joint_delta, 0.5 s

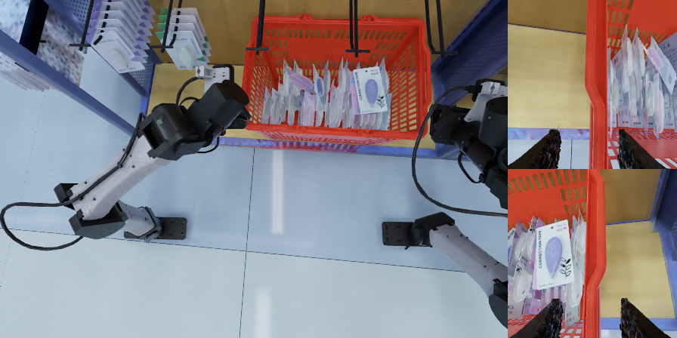R joints 18 56 76 -61 9 23, 259 -341 337, 76 9 -64, -7 -97 -22, 39. L joints -55 96 110 -69 -24 -49, 288 110 326, 64 -20 -75, -6 -98 21, 40. Camera -6 2 978, 20 9 -97, 2 -100 -9

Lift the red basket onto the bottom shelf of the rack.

R500500500500500500501 L500501497500500500501
